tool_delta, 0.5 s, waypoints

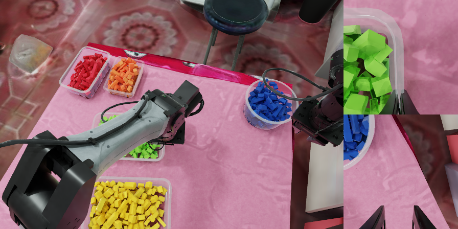R 320 535 222, 9 99 7, 75 -2 -67, 28. L -22 658 260, -6 98 18, 100 7 -5, 4. Camera 702, 0 89 45, 100 0 0

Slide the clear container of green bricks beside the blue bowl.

R490498508501495498501 L462600494482501581496
